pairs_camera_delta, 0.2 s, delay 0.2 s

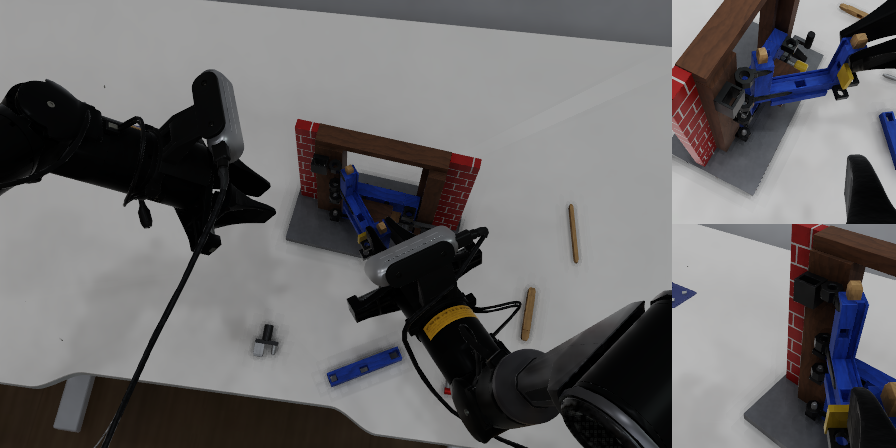R 52 12 785, -41 -64 65, 90 -40 17, 16. L -77 -24 713, 72 22 66, 21 83 -51, 24. Camera 886, 0 -40 -92

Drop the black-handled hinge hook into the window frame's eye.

R: position x=+0 y=+1 z=+3 rotation rx=+0.1 ry=-0.1 rz=+0.0 grip=-16 | L: rotation rx=-0.1 ry=+0.0 rz=+0.0 grip=+1
